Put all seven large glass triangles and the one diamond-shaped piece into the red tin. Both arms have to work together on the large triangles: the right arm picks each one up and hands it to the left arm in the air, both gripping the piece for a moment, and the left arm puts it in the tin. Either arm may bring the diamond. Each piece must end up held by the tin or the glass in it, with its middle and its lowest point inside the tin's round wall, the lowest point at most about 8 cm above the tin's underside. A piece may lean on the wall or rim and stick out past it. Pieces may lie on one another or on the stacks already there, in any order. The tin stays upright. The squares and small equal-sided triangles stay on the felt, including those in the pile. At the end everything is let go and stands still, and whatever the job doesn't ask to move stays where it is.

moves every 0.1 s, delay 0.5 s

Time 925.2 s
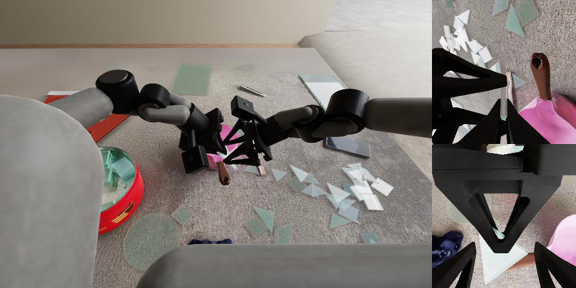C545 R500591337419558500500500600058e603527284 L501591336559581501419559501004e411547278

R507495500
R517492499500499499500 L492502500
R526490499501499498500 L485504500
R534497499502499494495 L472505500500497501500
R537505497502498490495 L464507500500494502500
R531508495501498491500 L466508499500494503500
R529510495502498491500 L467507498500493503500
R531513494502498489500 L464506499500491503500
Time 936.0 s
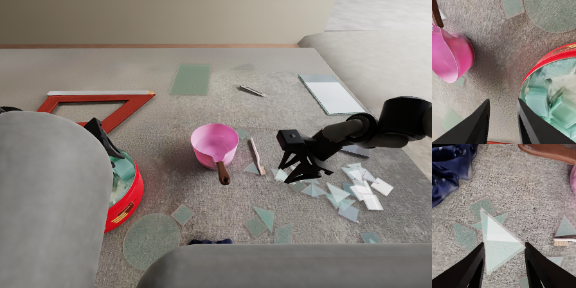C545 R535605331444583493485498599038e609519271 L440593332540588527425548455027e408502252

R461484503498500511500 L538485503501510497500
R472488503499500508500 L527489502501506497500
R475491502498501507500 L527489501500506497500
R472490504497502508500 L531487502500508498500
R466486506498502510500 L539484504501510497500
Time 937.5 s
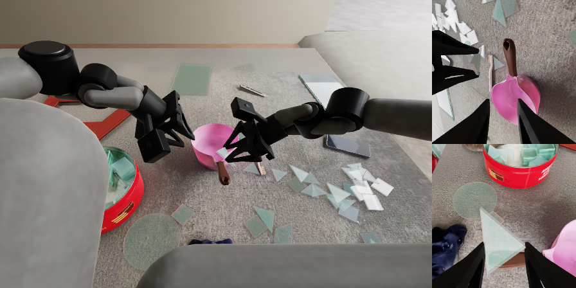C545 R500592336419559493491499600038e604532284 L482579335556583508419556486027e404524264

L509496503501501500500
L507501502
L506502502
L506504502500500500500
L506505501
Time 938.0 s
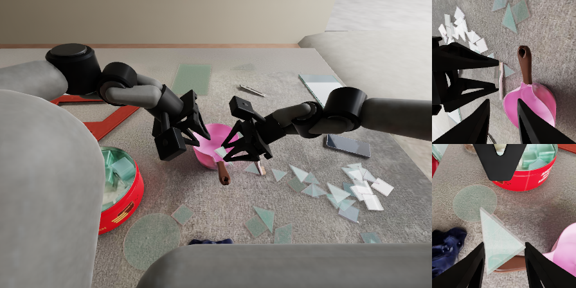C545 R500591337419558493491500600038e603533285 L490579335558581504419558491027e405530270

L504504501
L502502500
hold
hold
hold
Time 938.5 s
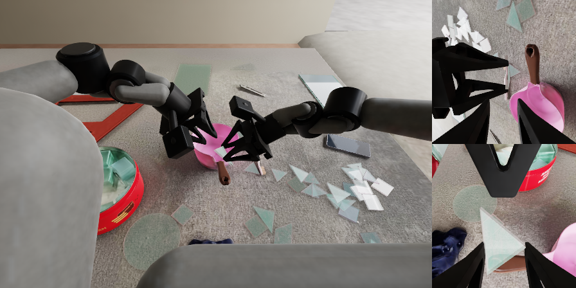C545 R499591337419558493491500600038e603533285 L493579336558581505419558493027e406532272

hold
hold
hold
hold
hold
R500500499 L502504500
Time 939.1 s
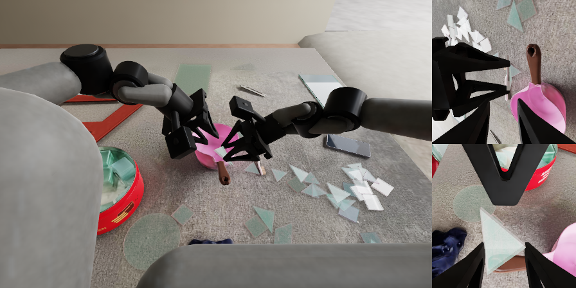C545 R499591337419558493491500600038e603533285 L494579336558581505419558493027e407533273

L504508500
L509514499500500499500
L513518499
L514516498
L513513498
L509507500
L506504499
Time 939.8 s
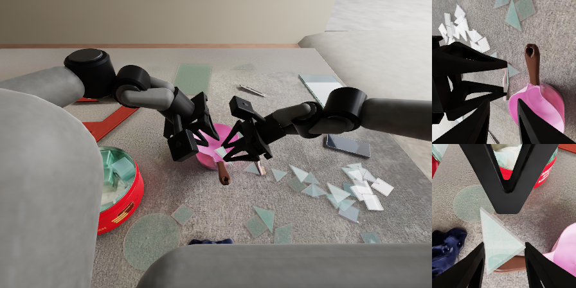C545 R499591337419558493491500600038e603533285 L494582337557582506418557492027e407535273

L503501500501500499495
L501500500500500499495
L501499500500500499490e500495501
L501497500500500499490e500494501
L501496501501500499491
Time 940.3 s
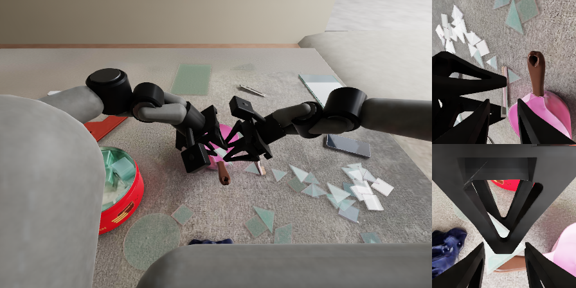C545 R499591337419558493491500600038e603533285 L499589336558581505419558492027e408542275

L500495503501500499493
L499496503501500500495
L499496502501500500495
L500496502
L500496502
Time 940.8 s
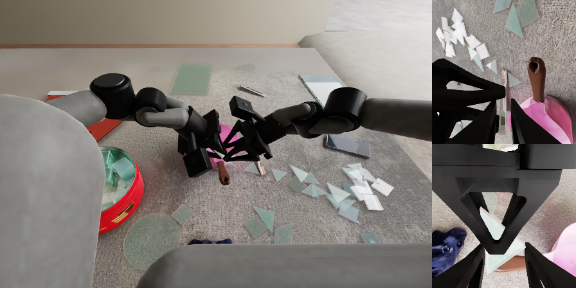C545 R499591337419558493491500600038e603533285 L500591335558581504419559492012e408542275

L500496502
L500496502501500500505
L500496502
L500496502
L500496502
R500499500500500500517 L500496502
R500499500500500500517 L500496502
R500499500500500500511 L500497502
L500498501
hold
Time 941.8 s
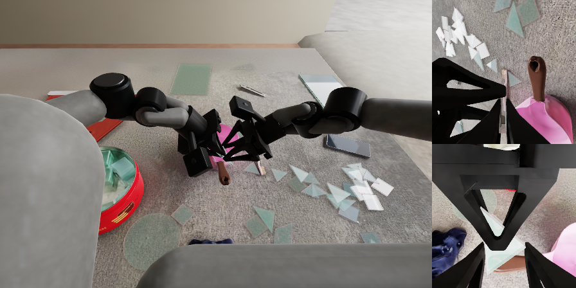C545 R499591337419558493491500600038e603533285 L500591335558581504419559492004e408542275

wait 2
R504497500 L499499501
R507495500
R515492500500499499500 L493501499
R519489500501498499500 L486503498
R518493501504495497532 L474506497499497501500
R515501499505492495532 L465510496499495501500
R510504499504493495519 L469509496499496502500
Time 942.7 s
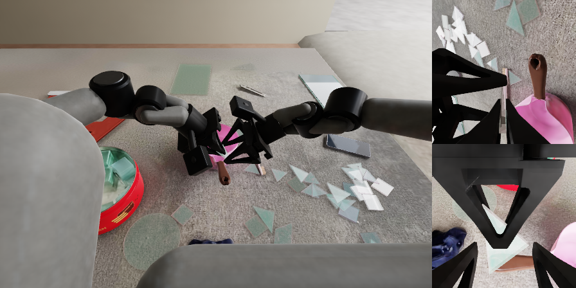C545 R500591337419558493492500600054e604532284 L500590336558581505419559492004e408541275

R509508500505494495500 L470507495498495503500
R508512499506492493500 L468506495498493502500
R508515497505491492500 L462507497499491503500
R504509498503494496500 L475505498499493502500
R503508498503493496500 L475505497499494502500
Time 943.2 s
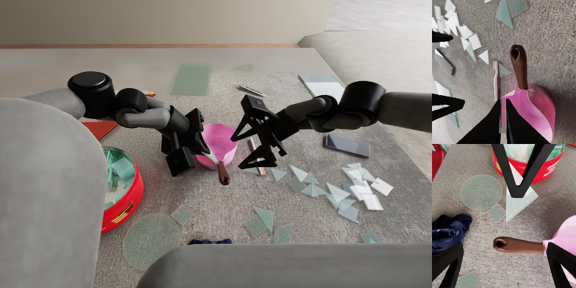C545 R507590335422562488483497599083e605529281 L489592337557582509419558488004e406535270

R505512497504491494500 L471505497499492502500
R506514497505491493500 L461508497498490504500
R503508498504494496500 L474506496498494502500
R504509498504493496500 L474506496498493502500
R506512498504491494500 L468507496499491502500
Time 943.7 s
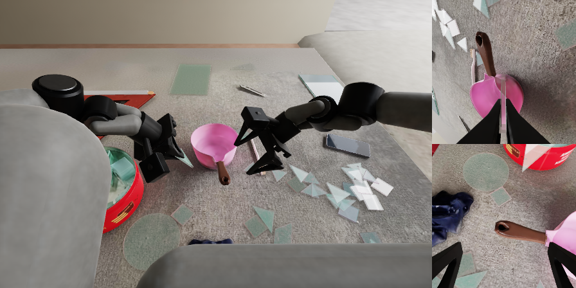C545 R511595335430570485472492595084e605528282 L475594336553584514419554478004e404524263

R506514496504491493500 L460508496498490503500
R503508498503494496500 L473506497498494503500
R504508498504493496500 L475506497498493502500
R507512499505491494500 L471507496498492502500
R507514497505490493500 L461508496498490503500
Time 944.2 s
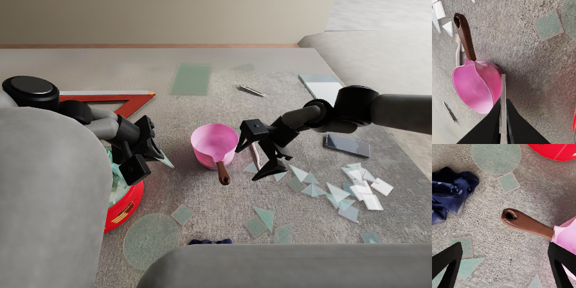C545 R513600334439578483458488590084e604529283 L461595336547586520421552468004e404516258

R504509498503494495500 L474505497499493502500
R505508498503494495500 L475506496499493501500
R507511499505492494500 L470507496499491502500
R508514498505490493500 L460508496498489503500
R505509499503493495500 L475505496498493502500
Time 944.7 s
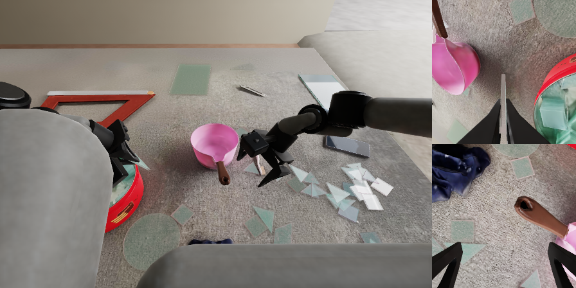C545 R516606333450584481445486582084e603530285 L445597336540588525423547456004e406509254

R505508499503494495500 L476505496498493501500
R507510499505492494500 L471507495498492501500
R508514497505490493500 L461509496498490502500
R505509499503493495500 L476506496499493501500
R506508499503494495500 L478506496499493501500
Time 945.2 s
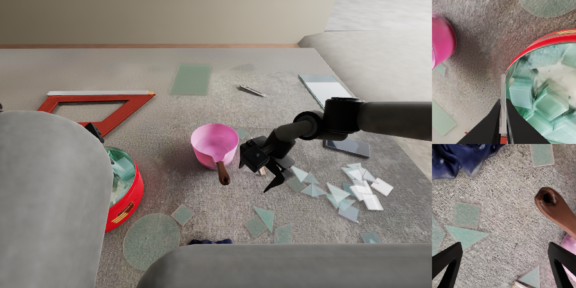C545 R519612332460590482434486574084e601530286 L430599335531590530428543445004e407506253

R508510499505492494500e499505501 L471507496499491501500
R509514498505490492500e499506502 L461508496498489503500
R504509497502493496500 L475506495498493501500
R503509497503492496500 L477506496498493501500
R507514497505490493500 L470507496498492502500
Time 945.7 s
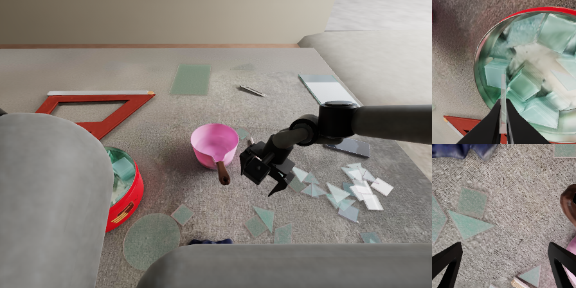C545 R522616331470594484425487565084e600531287 L416601335524591533434540436004e408505252

R508515496505491492500 L468507495498492502500
R508515497506489492500 L477507496499493501500
R511518499507487490500 L484506498499495500500
R510524498506488491500 L491505498499497500500
R508525499505491493500 L499503498
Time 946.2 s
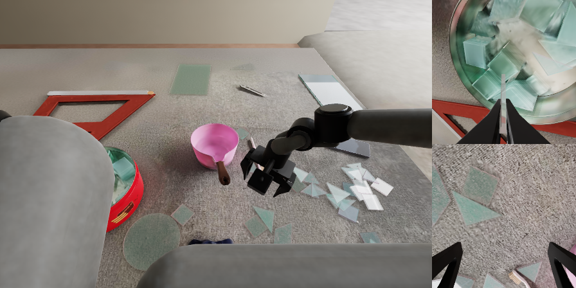C545 R526622331484598490414491551084e599532288 L399603334515593535443537426004e407506253

R504517499503494496500 L503502499
R500515497500497499500 L502502499
R499515500 L502502499
R500516500 L502502499
R499513499500499500500 L502502499
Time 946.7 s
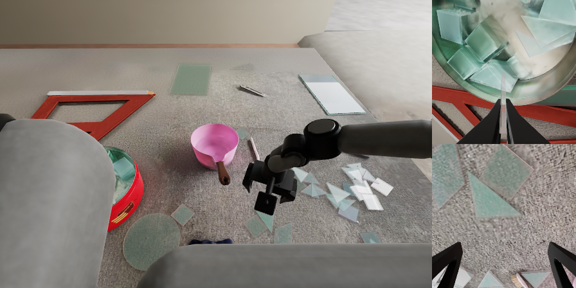C545 R530631330498600498406499535084e597534290 L391605334510593535448535422004e407507253

R499510499 L502502499
R500508498 L502502499
R500508498 L502502499
R500509499 L502502499
R500510499 L502501499
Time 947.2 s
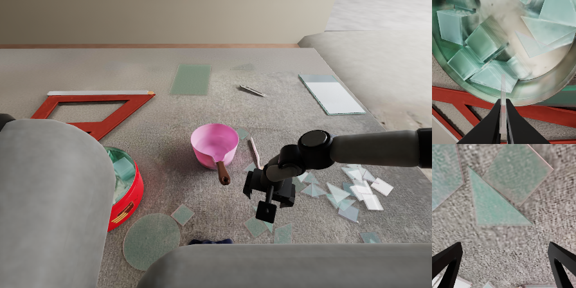C545 R531638330501600500405501532084e596538291 L391605334510593535448535422004e407507253

R500508499
R499504499
hold
hold
hold
